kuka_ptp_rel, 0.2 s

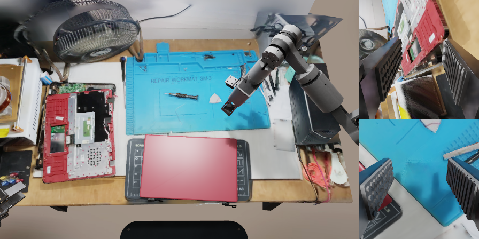R joints -39 79 69 -90 48 109 1, 488 -144 99, 11 14 -98, 77 -64 -1, 51. L joints 142 59 -92 -112 -151 25 -150, 223 462 91, 67 -57 -48, -37 30 -88, 38. Camera 15 18 1130, 38 0 -93, 0 -100 0

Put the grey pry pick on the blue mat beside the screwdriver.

R: PTP_REL {A1 -0.76, A2 -1.28, A3 0.85, A4 -3.68, A5 1.56, A6 2.06, A7 1.62}
R: GRIP(51.9)
L: GRIP(39.8)
